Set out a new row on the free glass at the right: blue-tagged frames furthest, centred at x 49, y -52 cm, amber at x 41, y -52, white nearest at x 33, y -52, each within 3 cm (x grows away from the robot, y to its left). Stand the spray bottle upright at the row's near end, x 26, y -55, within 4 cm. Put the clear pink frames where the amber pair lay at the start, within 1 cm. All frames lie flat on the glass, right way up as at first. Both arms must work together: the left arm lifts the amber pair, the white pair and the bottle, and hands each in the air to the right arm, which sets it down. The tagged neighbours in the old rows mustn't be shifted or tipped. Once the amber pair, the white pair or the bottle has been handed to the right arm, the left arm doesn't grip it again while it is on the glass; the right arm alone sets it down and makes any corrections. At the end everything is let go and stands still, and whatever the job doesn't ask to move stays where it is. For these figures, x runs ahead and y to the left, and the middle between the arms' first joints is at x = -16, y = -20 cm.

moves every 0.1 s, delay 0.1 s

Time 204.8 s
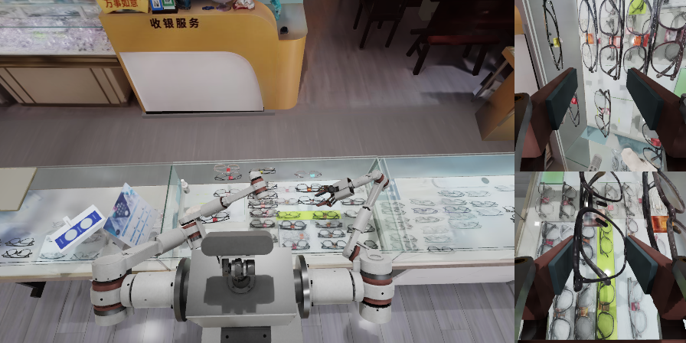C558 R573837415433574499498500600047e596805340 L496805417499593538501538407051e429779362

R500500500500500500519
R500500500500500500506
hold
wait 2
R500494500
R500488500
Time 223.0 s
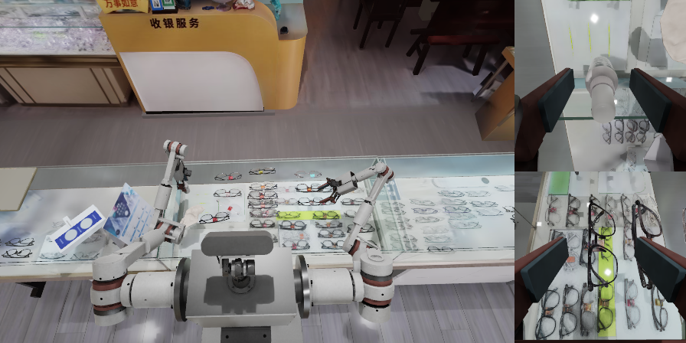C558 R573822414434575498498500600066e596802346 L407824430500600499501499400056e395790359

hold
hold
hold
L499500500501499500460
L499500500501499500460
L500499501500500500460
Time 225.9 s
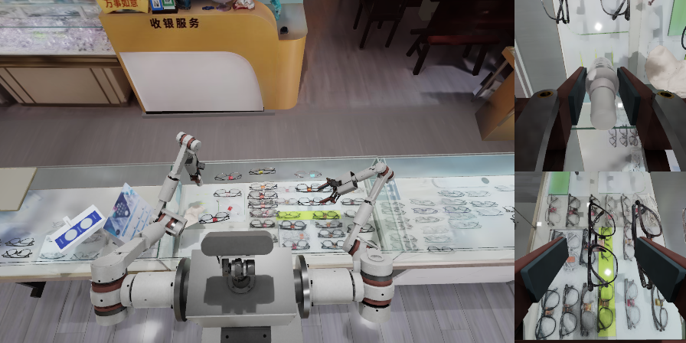C558 R573822414434575498498500600066e596802346 L430809433502600503496503400031e399780367

L587490479500506500490e521475515
L579494471499505501490e521475514
L567498468499504502490e520476512
L552502468498502503490e517480509
L536503474498501503490e514484506
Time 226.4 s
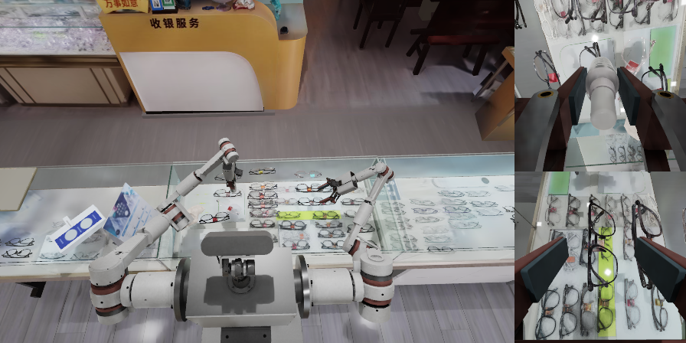C558 R573822414434575498498500600066e596802346 L472807420502600501488501401031e409769374

L520502484e508490504
L507500494e502496501
hold
hold
hold
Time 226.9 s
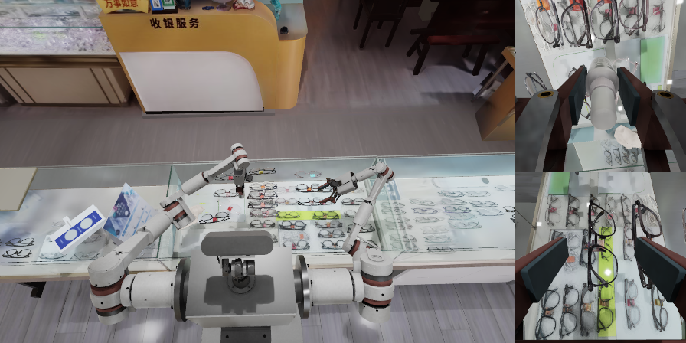C558 R573822414434575498498500600066e595802345 L480808415500600500487500401031e412765376

hold
R490502503e495502499
R461506510501502502500e483507494
R423508515503503505500e467513487
R390506513503503509500e455516480
R370496507503504513500e448516476
R364483497501504516500e447513473
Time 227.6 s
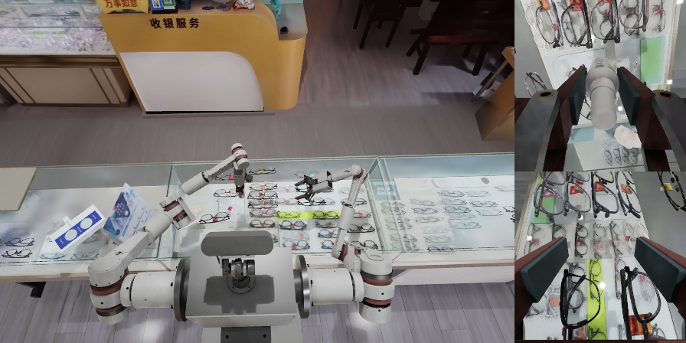C558 R538824421427568506505496600066e583806340 L480807415500600500487500401031e412765376

R372472487499503518500e452509473
R398470483499502516500e461506477
R438478486499501510500e476503484
R475491492499500504500e490501493
R495499498
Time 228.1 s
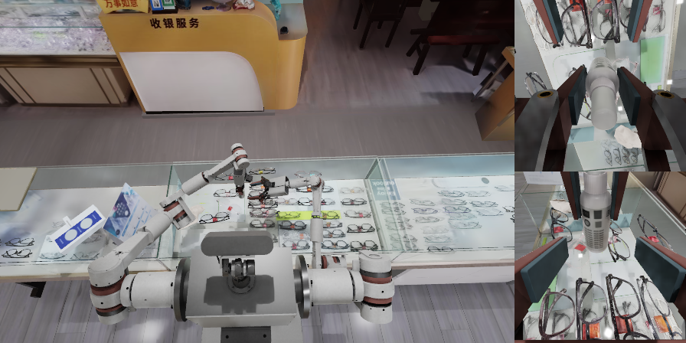C558 R487812415413548509510500599066e563810329 L480807415500600500487500401031e412765376

hold
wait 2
R489506501e494500498
R467518503e484499494
R461521501e482498494
R478511498e490499496
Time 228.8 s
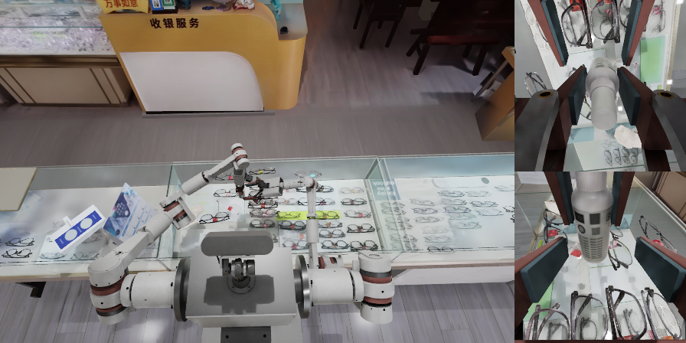C558 R479816416413548510511500599066e560810328 L480807415500600500487500401031e412765376

R495502499
hold
hold
hold
R500500500500500500460
R500500500500500500460
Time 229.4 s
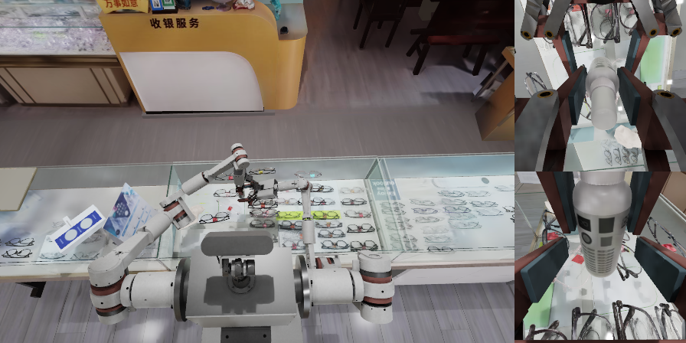C558 R475818415412548509510500599061e557810327 L480807415500600500487500401031e412765376

R500500500500500500460
R500500500500500500463
R500500500500500500470
R500500500500500500470
R500500500500500500470
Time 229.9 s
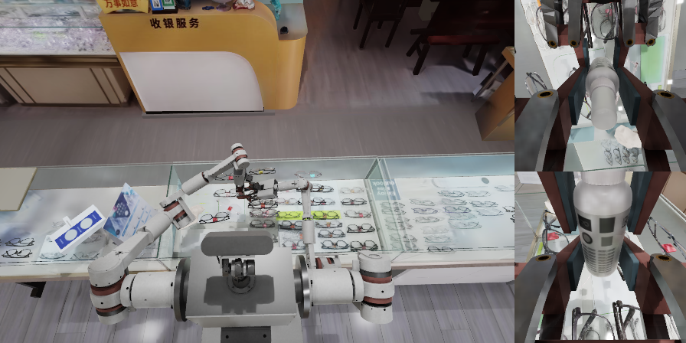C558 R475818415412547509510501599031e557810327 L480807415500600500487500401031e412765376

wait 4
L500501500500500500540
L500500500500500500540
L500500500500500500540
L500500500500500500525
L500500500500500500510
hold
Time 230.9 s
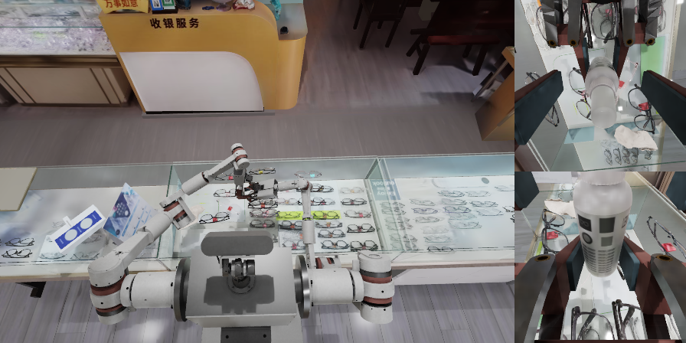C558 R476818415413548509510500599031e557810327 L480807415500600500487500401076e412765376

hold
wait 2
L500494500
L500488500
L500486501
L500486500
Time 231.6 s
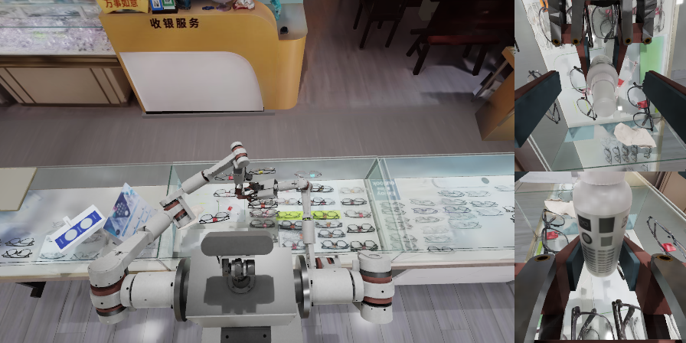C558 R476818415413548509510500599031e557810327 L479805415500600500488500401077e412763376

L501485500
L501485501
L500487501e498488506
L500493500e496491505
L500498500
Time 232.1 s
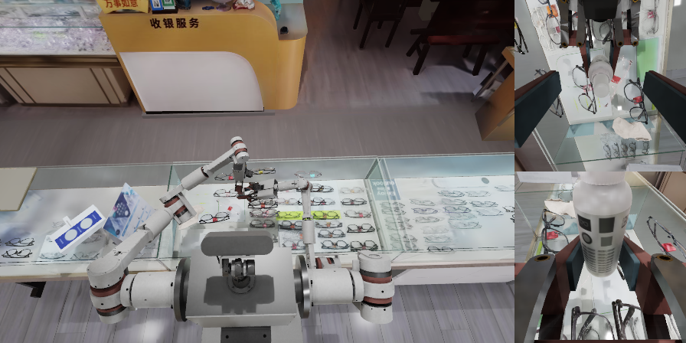C558 R476818415413548509510500599031e558810327 L480797415500600500487500401077e413759378

hold
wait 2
R513503501499501501490e506503497
R550508501497505502490e521508490
R595514498496509503490e540515480
R631516491497511503490e557517471
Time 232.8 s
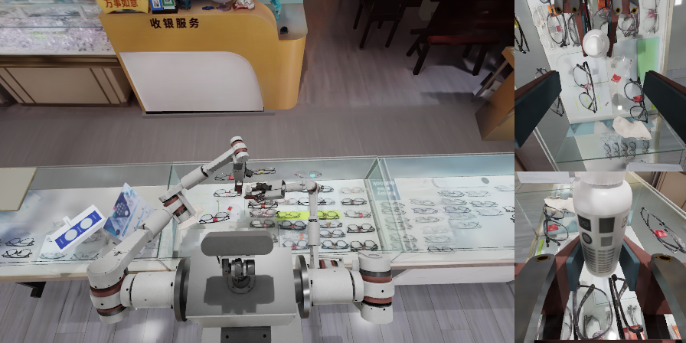C558 R490820416412546512515503599031e564812324 L480797415500600500487500401077e413758379

R650512479498512501490e566514464
R651504467501512499490e568509460
R635495460503510496490e563503460
R604491462503507494490e552498468
R562492475502504496490e532497480
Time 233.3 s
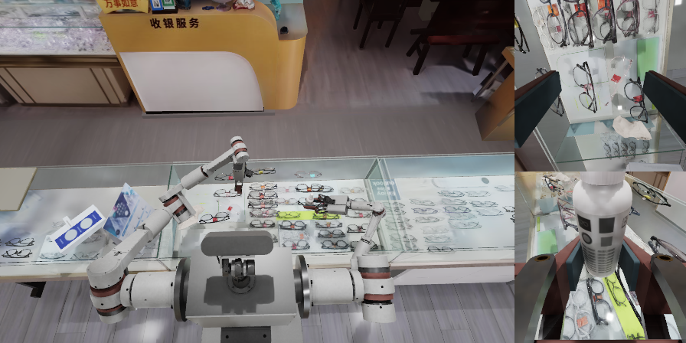C558 R561821402416546528533503594031e594817308 L480797415500600500487500401077e413758379

R524497490e513499492
R505500498
hold
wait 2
R500506500
R500512500
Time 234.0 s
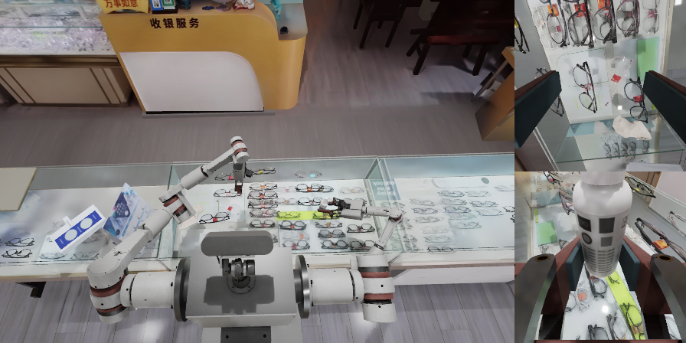C558 R572819399417547531535500594031e602816303 L480797415500600500487500401077e413758379

R500513500
R499512500
R500511500
R500510499
R500508499
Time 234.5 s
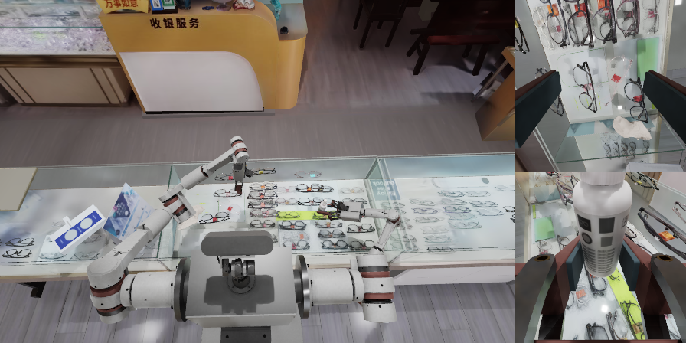C558 R572825399418547531535500594031e601817301 L480797415500600500487500401077e413758379

R500507500
R500507500
R499507500
R500507500
R500506500
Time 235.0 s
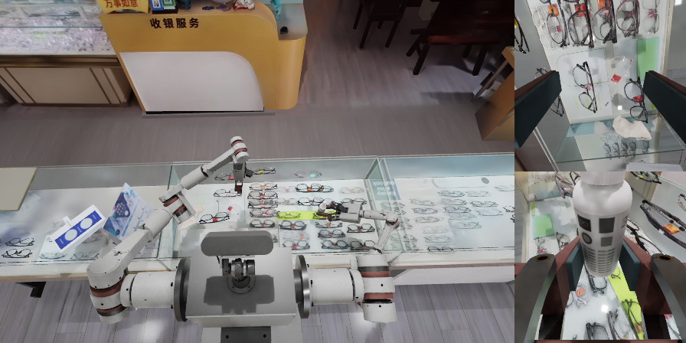C558 R572829399418547531535500594031e601817300 L480797415500600500487500401077e413758379

R500505500
R500505499
R500504500
R499504500
R500503500
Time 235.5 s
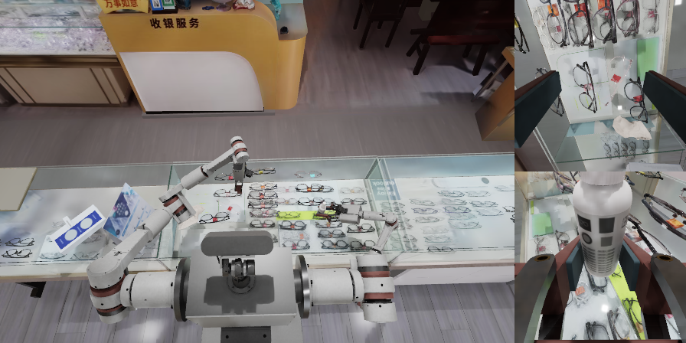C558 R572832399418547531535500594031e600817300 L480797415500600500487500401077e413758379

R500503500
R500503500
R500503500
R500502500
R500502500
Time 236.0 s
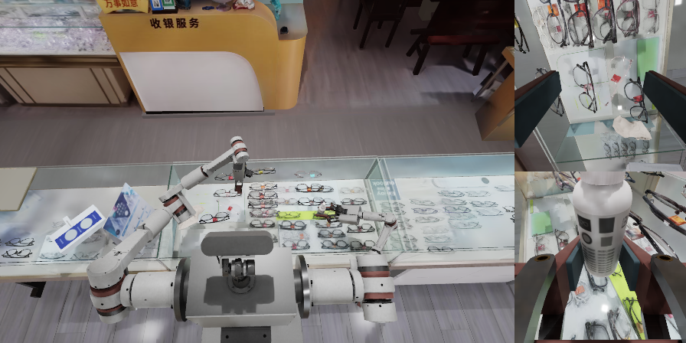C558 R572833399418547531535500594031e600817299 L480797415500600500487500401077e413758379

R500502500
R500503500
R500503499
R500503500
R500502500
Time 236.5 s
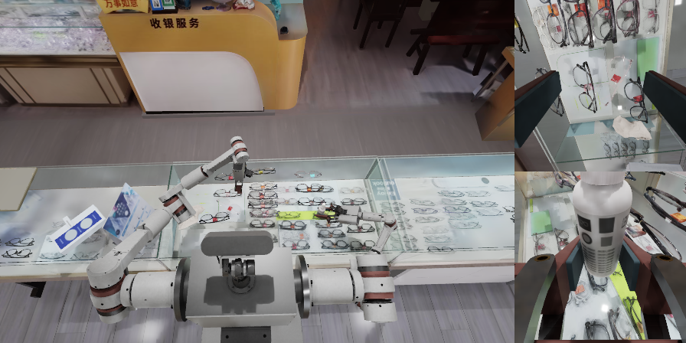C558 R572834398418547531535500594031e600817299 L480797415500600500487500401077e413758379

R500502500
hold
hold
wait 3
R500500500500500499526
R500500500500500499526
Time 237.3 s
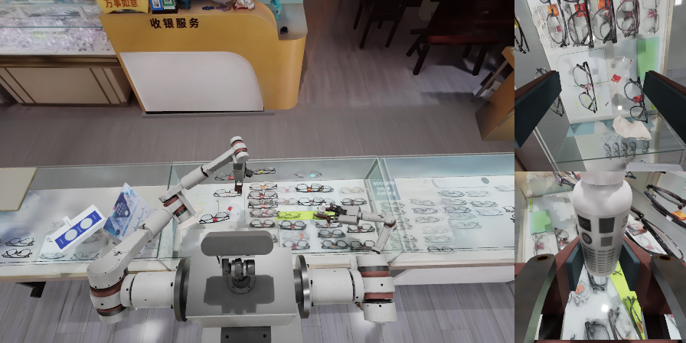C558 R572835398418548531535500594032e600817299 L480797415500600500487500401077e413758379

R500501500500500500523
R500500500500500500507
hold
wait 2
R505497498
R510494496
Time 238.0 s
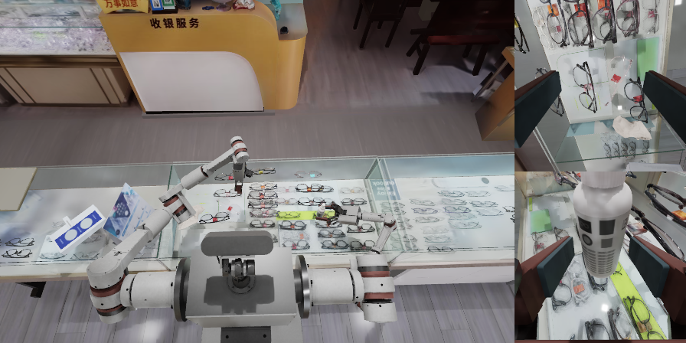C558 R572835398418548530535500594055e600817299 L480797415500600500487500401077e413758379

R511493495
R512493496
R512493496
R510495496
R506491498
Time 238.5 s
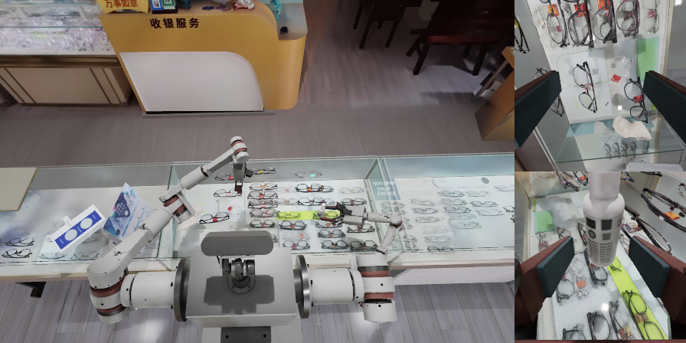C558 R577832396417547530535500594055e603816299 L480797415500600500487500401077e413758379

R503488499
R503486499
R503486499
R503486500
R502489500
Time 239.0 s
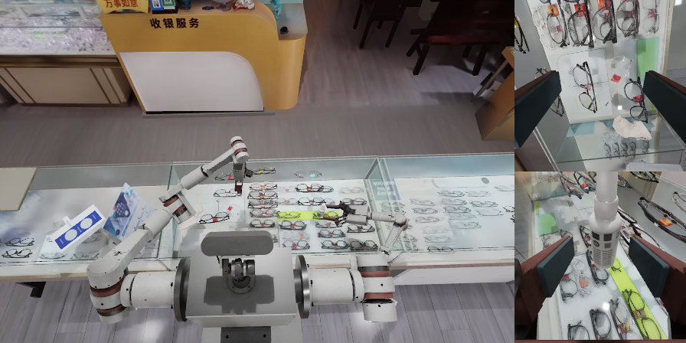C558 R579826395417548530535501594055e605816299 L480797415500600500487500401077e413758379

R501495500
hold
hold
hold
hold
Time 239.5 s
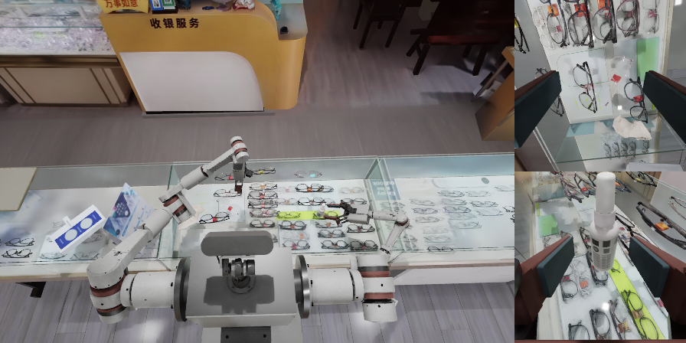C558 R579824395417548530535500594055e606816300 L480797415500600500487500401077e413758379

hold
hold
hold
hold
hold
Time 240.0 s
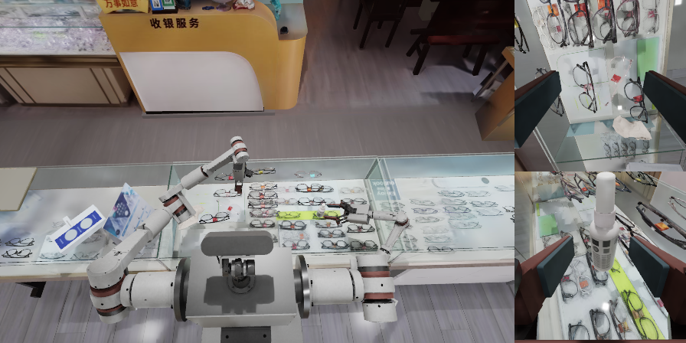C558 R579824395417548530535500594055e606816300 L480797415500600500487500401077e413758379

hold
hold
hold
hold
hold
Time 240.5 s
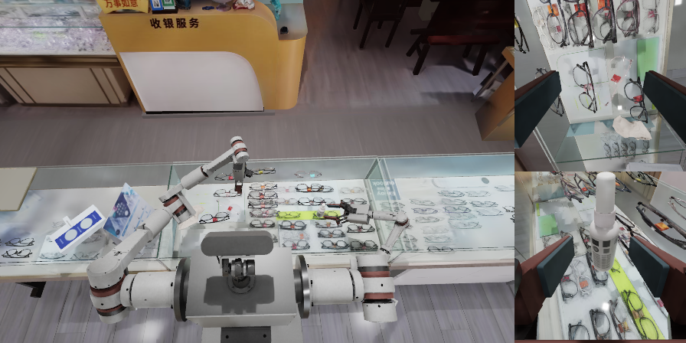C558 R579824395417548530535500594055e606816300 L480797415500600500487500401077e413758379

done
